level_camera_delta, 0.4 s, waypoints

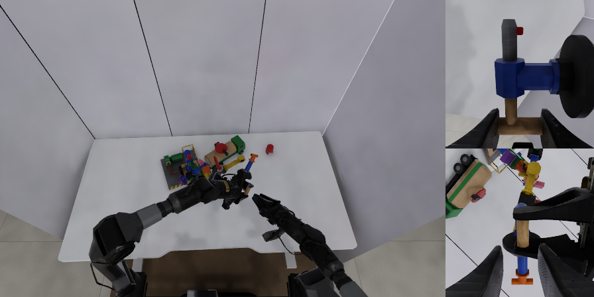R 118 807 340, -62 25 74, -66 -69 -31, 29. L 80 817 377, 65 69 31, 43 -67 60, 34. Camera 1071, 0 83 56, 100 1 0

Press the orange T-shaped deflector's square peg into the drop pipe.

R500501501499500499499 L504501499501501500466
